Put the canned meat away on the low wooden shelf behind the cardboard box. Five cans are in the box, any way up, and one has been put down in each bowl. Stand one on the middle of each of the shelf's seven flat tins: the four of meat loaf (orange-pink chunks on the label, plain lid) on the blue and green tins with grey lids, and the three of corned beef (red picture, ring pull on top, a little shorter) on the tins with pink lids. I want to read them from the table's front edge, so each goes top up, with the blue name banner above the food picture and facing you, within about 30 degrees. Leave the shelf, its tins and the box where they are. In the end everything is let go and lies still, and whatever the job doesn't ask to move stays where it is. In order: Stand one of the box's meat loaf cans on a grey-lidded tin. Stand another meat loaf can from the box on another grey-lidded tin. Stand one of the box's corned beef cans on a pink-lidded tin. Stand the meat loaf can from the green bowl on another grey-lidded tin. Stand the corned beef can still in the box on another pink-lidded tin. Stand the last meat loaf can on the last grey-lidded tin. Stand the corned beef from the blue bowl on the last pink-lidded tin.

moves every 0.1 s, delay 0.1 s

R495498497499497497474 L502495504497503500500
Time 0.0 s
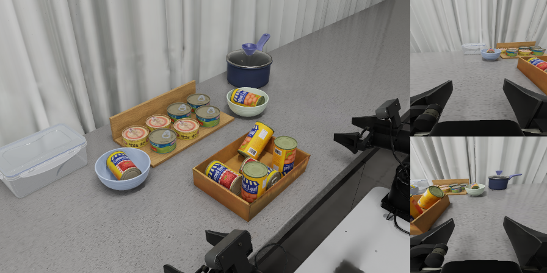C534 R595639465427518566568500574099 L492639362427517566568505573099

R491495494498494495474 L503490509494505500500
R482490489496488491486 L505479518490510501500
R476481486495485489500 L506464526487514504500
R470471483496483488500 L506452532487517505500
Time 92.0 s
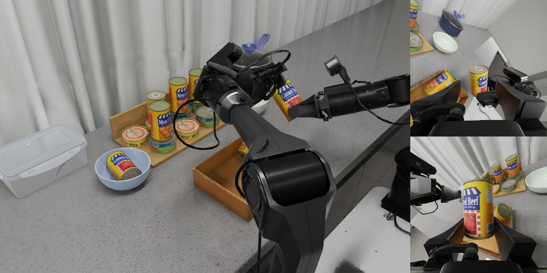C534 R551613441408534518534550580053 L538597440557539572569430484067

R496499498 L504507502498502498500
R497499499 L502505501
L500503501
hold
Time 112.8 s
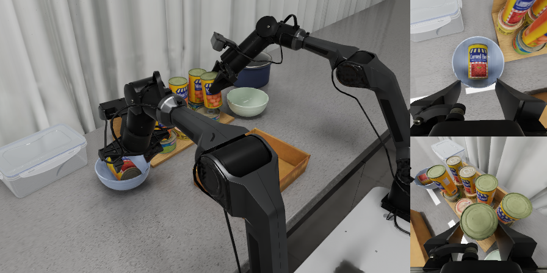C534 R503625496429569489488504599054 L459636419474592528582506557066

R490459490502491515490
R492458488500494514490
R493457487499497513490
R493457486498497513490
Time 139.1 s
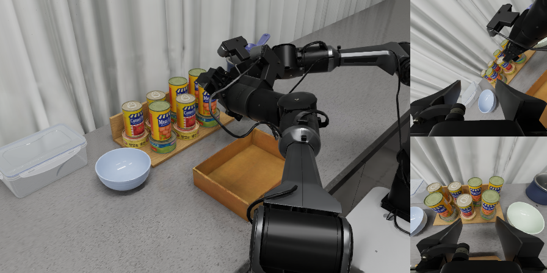C534 R511615474443559557571501571066 L503588424442518579560576526067

R500511504
R499510503
R499508501
R498507501
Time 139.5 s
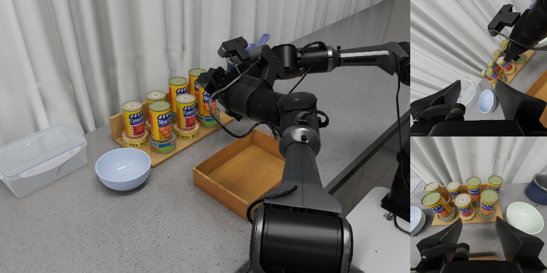C534 R511616475443559557571500570066 L503588424442518579560576526067

R499506500
R499505500
R500502500
hold
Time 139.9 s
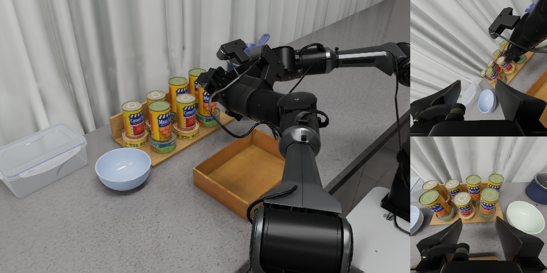C534 R511618475444560557571499570066 L503588424442518579560576526067

hold
hold
hold
hold
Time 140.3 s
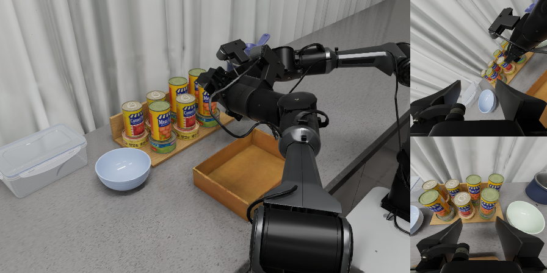C534 R511618475444560557571499570066 L503588424442518579560576526067

hold
hold
hold
hold
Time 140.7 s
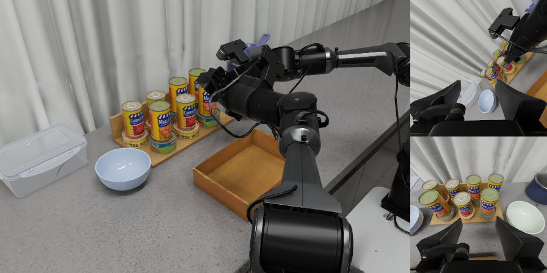C534 R511618475444560557571499570066 L503588424442518579560576526067

hold
hold
hold
hold
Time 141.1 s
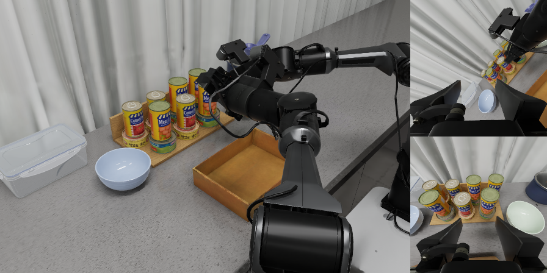C534 R511618475444560557571499570066 L503588424442518579560576526067

done
